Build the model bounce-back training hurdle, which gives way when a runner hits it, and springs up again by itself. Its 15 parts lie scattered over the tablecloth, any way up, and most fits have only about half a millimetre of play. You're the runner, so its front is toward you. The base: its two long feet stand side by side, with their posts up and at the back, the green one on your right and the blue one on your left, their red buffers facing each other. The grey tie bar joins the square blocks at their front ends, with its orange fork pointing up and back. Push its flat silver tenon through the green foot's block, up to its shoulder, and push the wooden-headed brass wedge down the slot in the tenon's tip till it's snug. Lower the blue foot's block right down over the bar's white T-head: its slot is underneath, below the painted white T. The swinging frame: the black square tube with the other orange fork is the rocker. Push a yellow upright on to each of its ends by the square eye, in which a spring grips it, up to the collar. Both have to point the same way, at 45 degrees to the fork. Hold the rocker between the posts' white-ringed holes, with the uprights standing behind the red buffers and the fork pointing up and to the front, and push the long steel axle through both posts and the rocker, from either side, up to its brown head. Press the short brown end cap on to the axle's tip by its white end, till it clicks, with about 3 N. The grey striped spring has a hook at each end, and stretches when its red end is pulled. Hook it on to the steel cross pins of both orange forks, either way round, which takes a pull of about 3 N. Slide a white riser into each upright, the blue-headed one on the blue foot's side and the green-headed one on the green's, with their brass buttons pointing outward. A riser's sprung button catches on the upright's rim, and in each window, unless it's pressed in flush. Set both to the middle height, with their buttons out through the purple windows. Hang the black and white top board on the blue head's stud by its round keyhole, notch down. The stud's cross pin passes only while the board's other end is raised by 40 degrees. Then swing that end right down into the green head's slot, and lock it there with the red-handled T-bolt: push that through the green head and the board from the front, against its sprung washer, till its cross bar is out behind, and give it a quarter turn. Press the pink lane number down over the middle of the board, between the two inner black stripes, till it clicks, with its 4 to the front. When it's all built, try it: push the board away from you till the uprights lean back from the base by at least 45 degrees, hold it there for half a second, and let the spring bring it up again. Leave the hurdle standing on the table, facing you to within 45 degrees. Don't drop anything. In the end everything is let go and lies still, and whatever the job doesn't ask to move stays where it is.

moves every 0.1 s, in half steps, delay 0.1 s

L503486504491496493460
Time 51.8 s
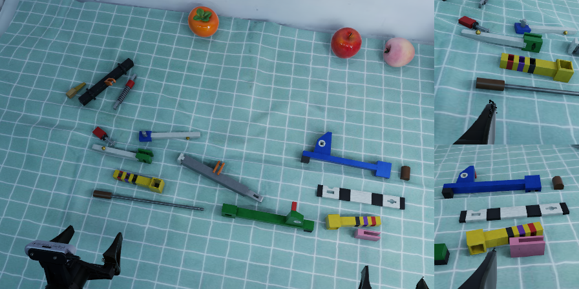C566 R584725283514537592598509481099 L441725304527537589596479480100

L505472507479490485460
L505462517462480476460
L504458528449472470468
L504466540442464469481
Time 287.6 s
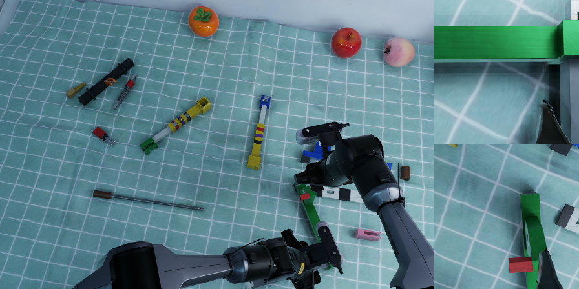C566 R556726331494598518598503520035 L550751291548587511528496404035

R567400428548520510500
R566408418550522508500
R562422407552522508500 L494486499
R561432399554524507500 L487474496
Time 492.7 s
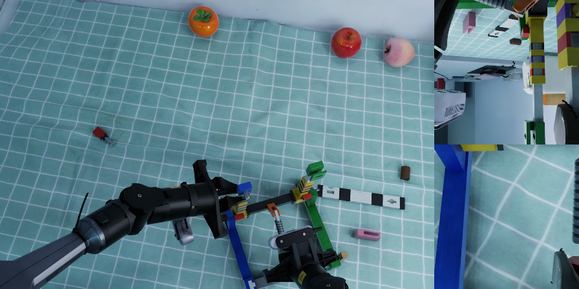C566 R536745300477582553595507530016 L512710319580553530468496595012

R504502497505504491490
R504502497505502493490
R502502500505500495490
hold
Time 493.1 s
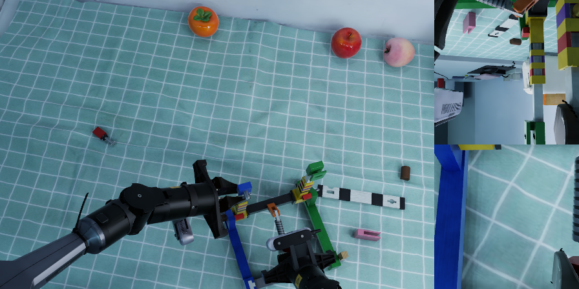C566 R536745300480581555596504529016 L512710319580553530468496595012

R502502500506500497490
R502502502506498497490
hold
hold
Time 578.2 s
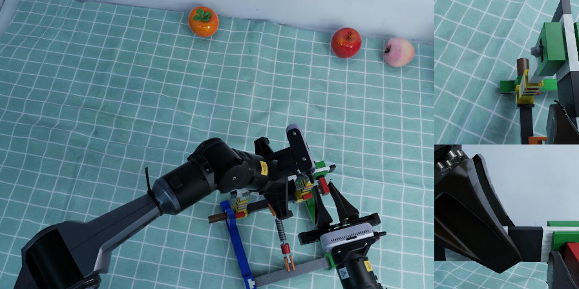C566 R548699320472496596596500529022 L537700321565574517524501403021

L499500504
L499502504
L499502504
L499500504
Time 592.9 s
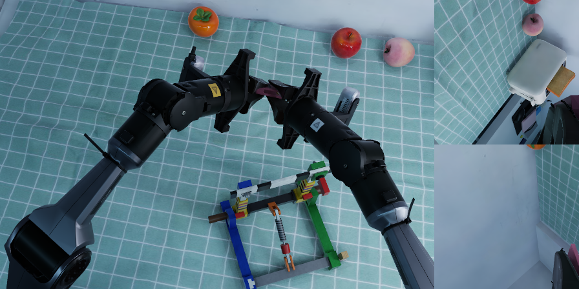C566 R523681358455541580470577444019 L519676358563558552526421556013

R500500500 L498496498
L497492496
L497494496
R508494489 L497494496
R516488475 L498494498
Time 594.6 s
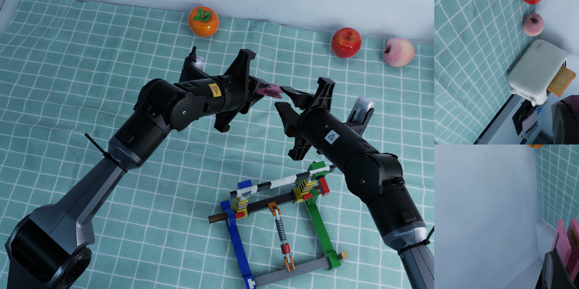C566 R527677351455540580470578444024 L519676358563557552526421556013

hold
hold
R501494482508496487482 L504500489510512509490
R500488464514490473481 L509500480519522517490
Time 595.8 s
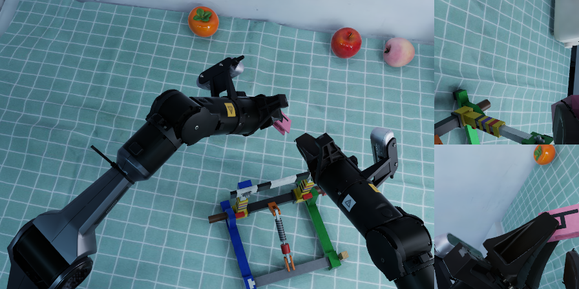C566 R535671327459538583534591475001 L526678344567563539570429494013

R527546443526474423500 L516496449552564536490
R526564449520474422500 L514496449552566536490
R525578455516474422500 L514496449552566534490
R525584457514472423500 L512498449552568534490
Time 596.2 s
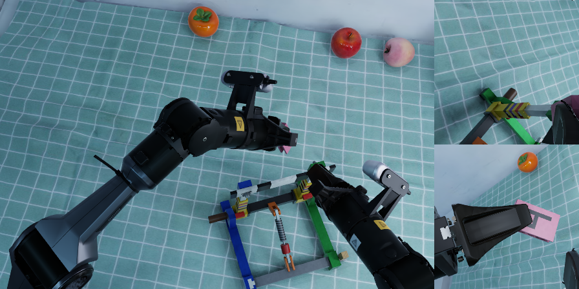C566 R540679317464542583570571494001 L529678335567567532572451451013

R528584459514470423500 L512498449550568532490
R528582459513468421500 L510498450552568532490
R528574463514468427500 L508500452549566528490
R527568465513468431500 L507504454547564529490
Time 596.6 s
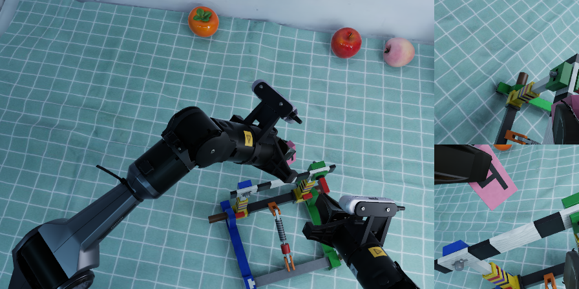C566 R546693309470551581593536511001 L531679326566571524553479418013

R520552472511474443500 L505514467536550521490
R513540480509478456500 L504524477527536514490
R509520490506488475500 L502530489515522508490
R502508498504492487500 L503530495511512504490
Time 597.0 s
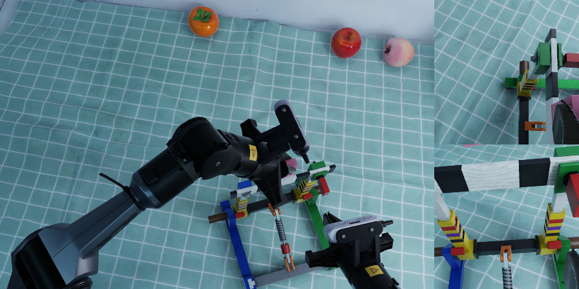C566 R550701305475555579597507525001 L531682320564575519529500404013

R498500500503496493500 L506516499506506501490
R496498501 L506504499
R496498501 L506498499
L506498499
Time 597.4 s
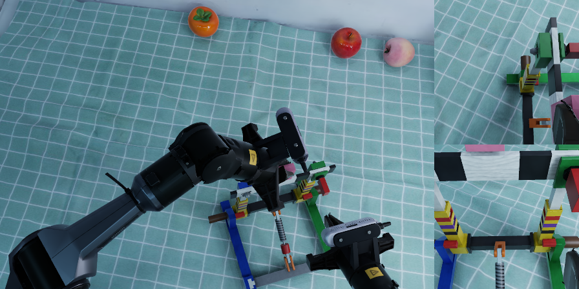C566 R550702305476555580596503527001 L530685320563576519526502404013

L506498499
L506498499
L504498499
hold
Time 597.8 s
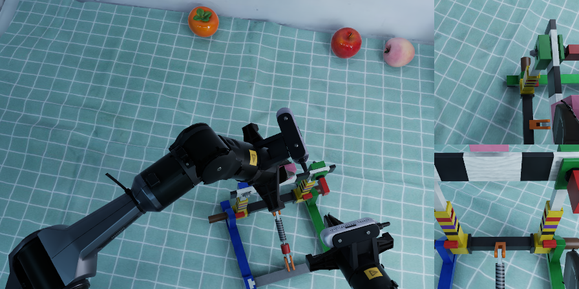C566 R550701305475555580596502528001 L531685320563575519526503403013

hold
hold
L502506498
L502512498
L502510498
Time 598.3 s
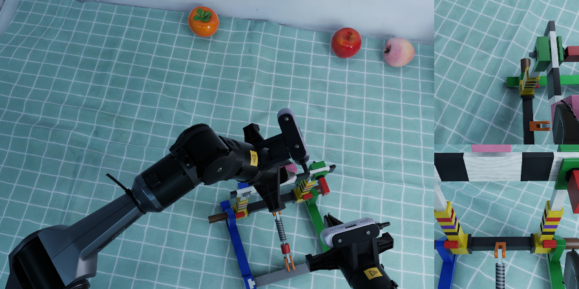C566 R550701305476555580596502528001 L531686320564575519525503403013

L500504500
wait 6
L500504500
L500508502
L500510502
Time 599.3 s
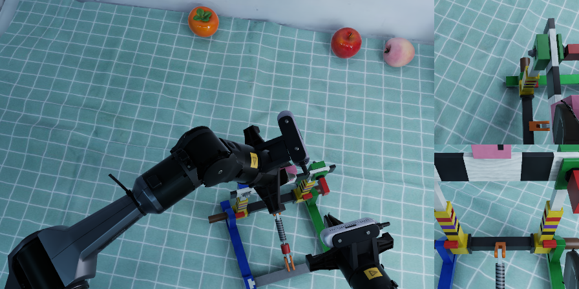C566 R550701305476555580596502528001 L531687320563575519525503403013

L500512502
L500512502
L500512502
L500510500
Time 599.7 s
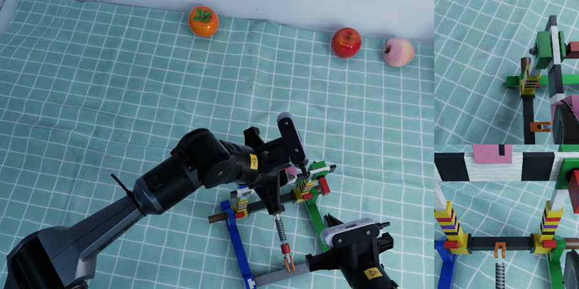C566 R550701305476555580596502528001 L531688320564574519525504403013

L498510500
L498510500
L498510500
L498510500
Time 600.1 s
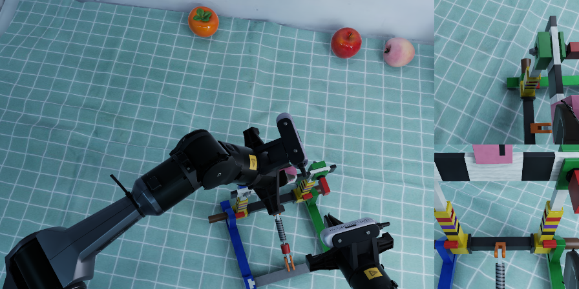C566 R550701305476555580596502528001 L531688320564574520525504403013

L498510500
L498510500
L498510500
L500508500
L500508500
L500508500
L500508500
L500506500
L500506500
L500506500
L500506500
L500506500
L500504498
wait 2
L498508498496498503490
L496514499495498507490
L496520501495498505490
L496516501
L498504502
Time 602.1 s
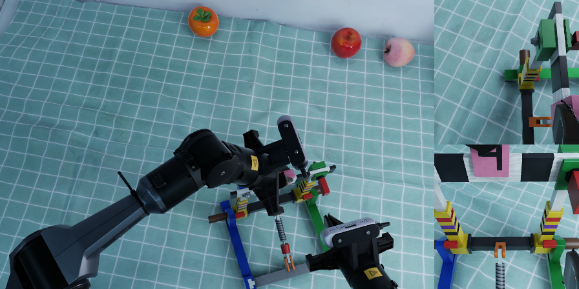C566 R550701305476555580596502528001 L531692320561577517525502403013

L500502502
L503502504503500495490
L503500504503500495490
L503498504505500493490
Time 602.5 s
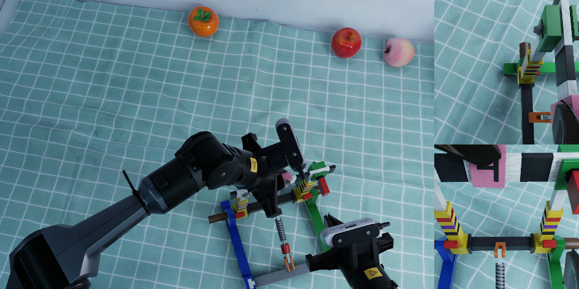C566 R550701305476555580596502528001 L530695320560578517526501403013

L503498504505500493490
L502500502503500495490
L502506502
L500510502
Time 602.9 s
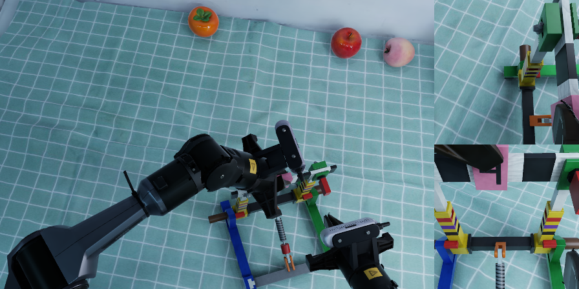C566 R550701305476555580596502528001 L531696320562577517525502403014

L500512502
L500512502
L498512502
L498512500
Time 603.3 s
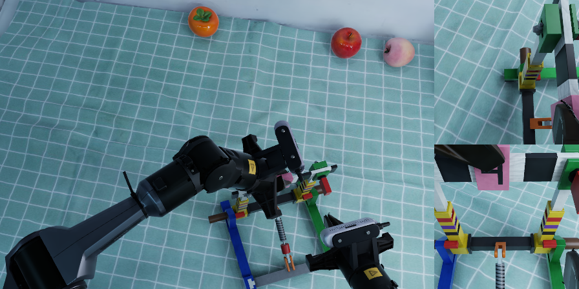C566 R550701305476555580596502528001 L531696320563576518525502403014

L498512500
L498512500
L498512500
L498512500
L498512500
L500504502502498500490
L502494502503498495490
L501496504504498497517
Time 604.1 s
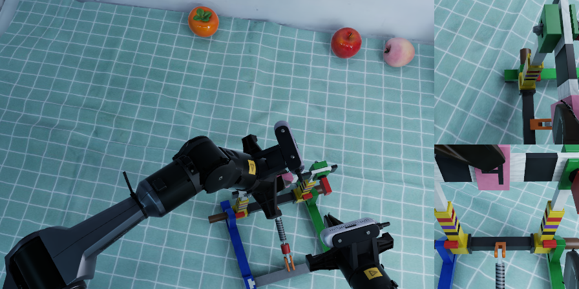C566 R550701305476555580596502528001 L531696320563575518525502403014

L501496504504500497517
L501496504504500497513
L503486506503500495500
L503478506505498493500
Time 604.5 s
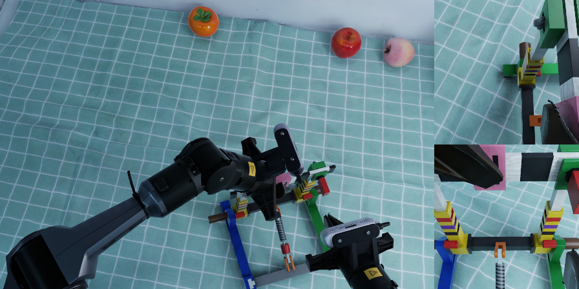C566 R550701305476555580596502528001 L531698320562577517526501403029

L503476506505498493500
L505478503505500493500
L503478506505500495500
L503480504505500495500
L502482502
L500488502
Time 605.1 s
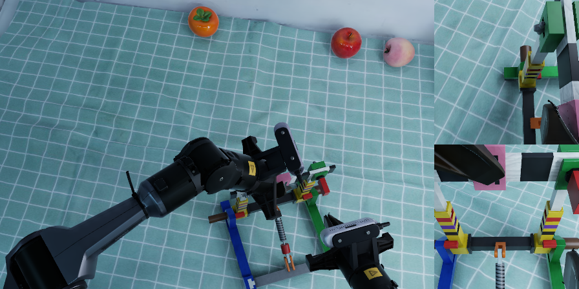C566 R550701305476555580596502528001 L531697320563576518526502403029

L500494502
hold
hold
hold
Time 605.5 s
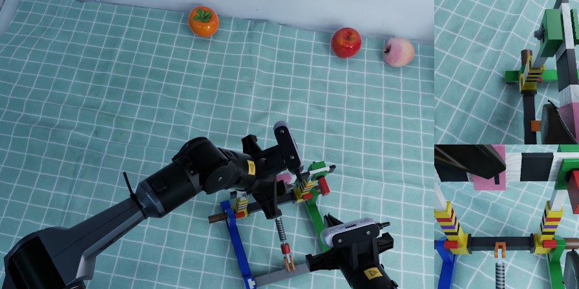C566 R550701305476555580596502528001 L531696320564575519526502403029

hold
L491490497
R500498500 L483478495
R500498500 L465466494500496500500
L450460492498494500500
R484492525 L420464507498484500510
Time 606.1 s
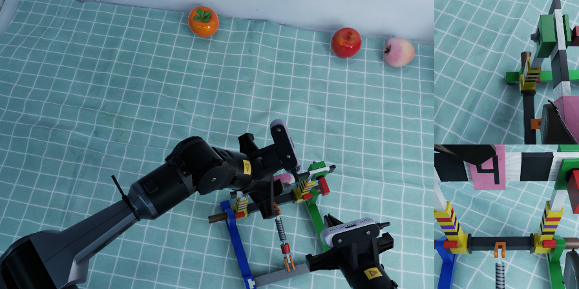C566 R550701305476555580596502528001 L529691319565573520526504403029

R467486548 L398474519496474501510
R455484570 L373488527496462501505
R448486581500498502500 L359498529496456499500
R456490568 L352506524497452496500
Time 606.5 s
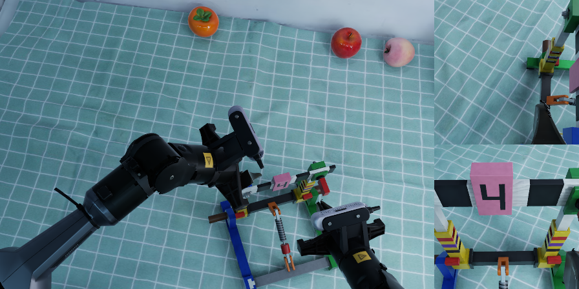C566 R545700312476556579596502527001 L512684323563572530540504408039

R470494551 L349508520499450494500
R487498531 L350514510501448494500
R495498517 L350520502501448492500
R498498511 L351530492501446492500
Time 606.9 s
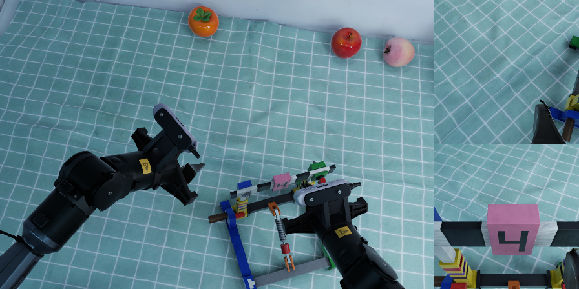C566 R540700319476557578596503528001 L487683326555569548564503423039

R497498507 L351536484503446491500
R499498506 L358544472503444491500
R499496506 L361552466505444491500
R499496504 L372558460505444491500
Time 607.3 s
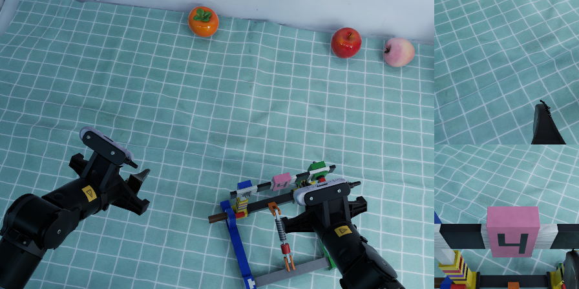C566 R540700320476557579596503528001 L462688322541564565584501446039

R498496502 L384564458505448491500
L411556466503458491500
L435548472503466493500
L465530485501480496500
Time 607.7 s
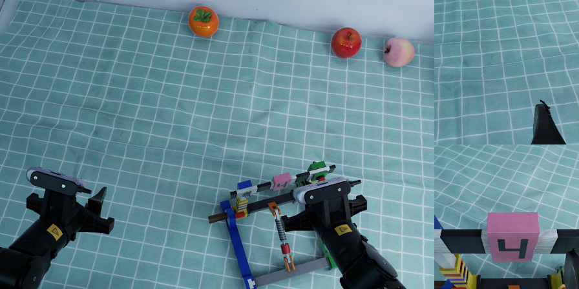C566 R540699320475556579596503528001 L444695316524559577596499471039

L483520495499490496500
L494512499
L500510500
L502512500
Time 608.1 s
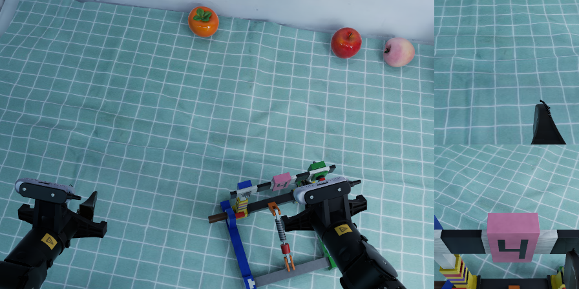C566 R540699320475556579596503528001 L441697315520557579597498477039

L502512500
L500510500
L500506500
hold
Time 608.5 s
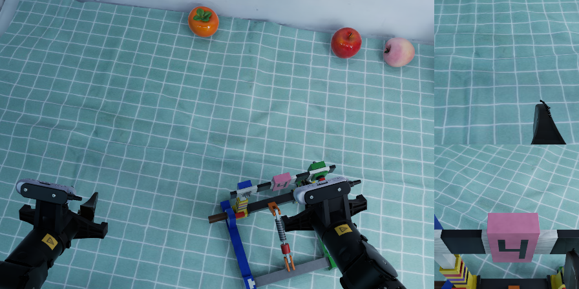C566 R540699320475556579596503528001 L441698315520558579597497477039

hold
hold
hold
R498500511
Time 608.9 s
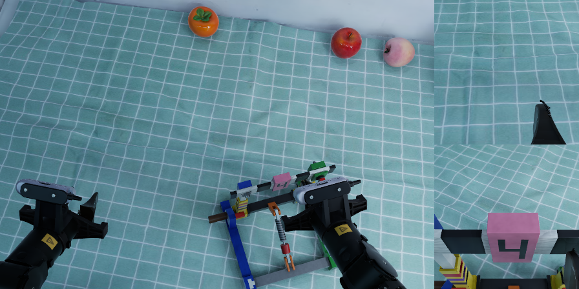C566 R540699320475556579596503528001 L441698315521558579597497477039

R495500519502500502500
R491498532496500501500
R488496538492500499500
R482496554483498497500
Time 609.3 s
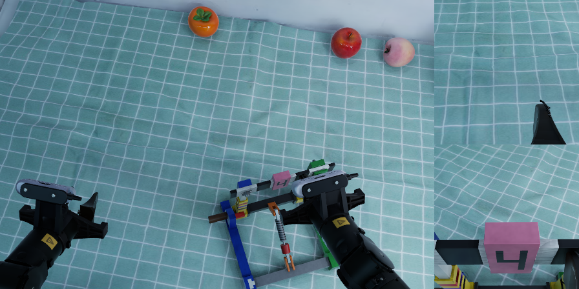C566 R539699324476557579596502528001 L441698315520558579597497477039

R480500564475500494500
R478508577468500491500
R477516583466500491500
R477528585464498490500
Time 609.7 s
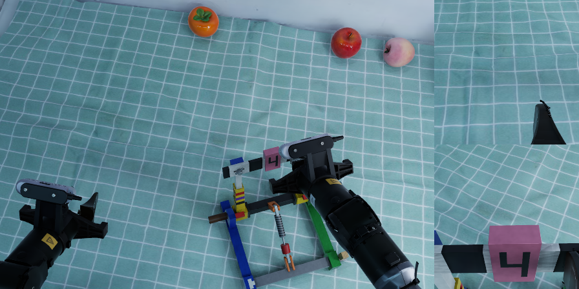C566 R535699336477567570596504527001 L441698315520558579597497477039

R479538580464498490500
R482548574462500490500
R482552566464500490500
R486550551468500491500
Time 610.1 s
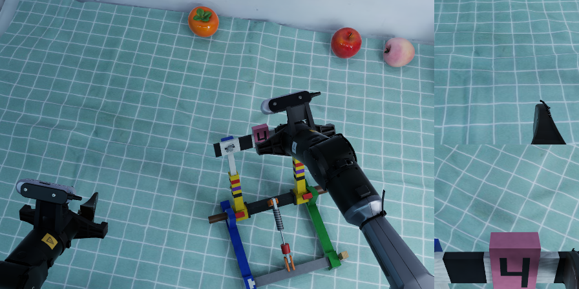C566 R531705351481580556596504527001 L441698315520558579597497477039

R490546538472500492500
R494536525479500493500
R496530515483500495500
R501518504487500496500
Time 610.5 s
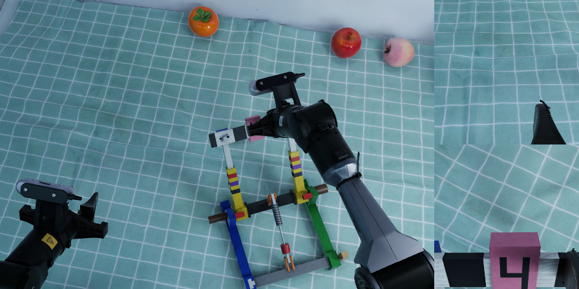C566 R529712359484588546596503527001 L441698315520558579597497477039

R504510497491500497500
R505506493
R505506491
R503506491
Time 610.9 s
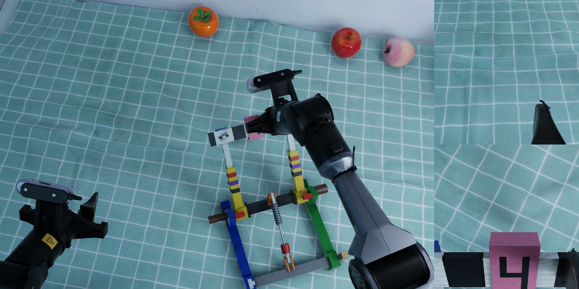C566 R528713360485589543596503527001 L441698315520558579597497477039

R503506491
R503504493
R503504493
R501502496
hold
